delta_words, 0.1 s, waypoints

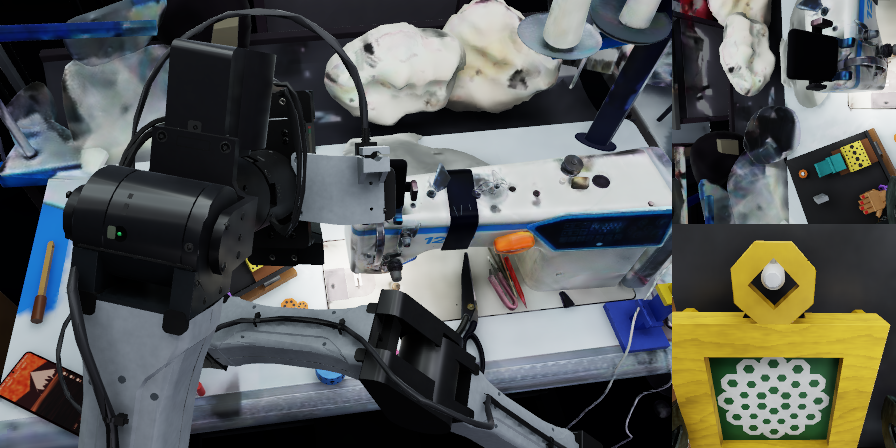R -266 733 375, -41 67 62, 83 -1 56, 96. L -28 393 339, 30 64 71, 6 73 -68, 98. Camera 820, 0 81 58, 100 0 0

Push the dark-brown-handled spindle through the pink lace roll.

R up 8 near 1 tipaway 1 tipleft 1 open 1 L up 1 away 1 tipaway 0 open 1
